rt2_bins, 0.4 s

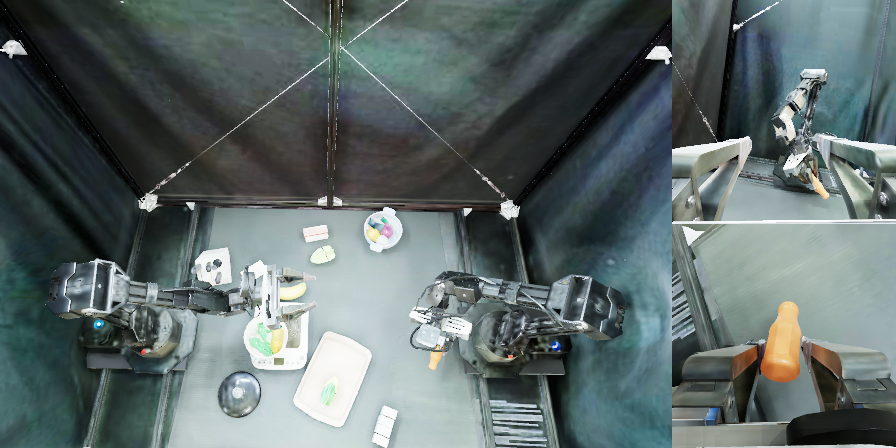R -39 -293 93, -61 -5 -79, 38 86 -35, 28. L 58 39 281, 10 -96 25, -99 -7 14, 60. Camera -218 4 1217, 43 -2 -90, 1 -100 3

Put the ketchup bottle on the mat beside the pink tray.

0 94 117 120 132 153 133 179 128 128 128 128 128 128 0
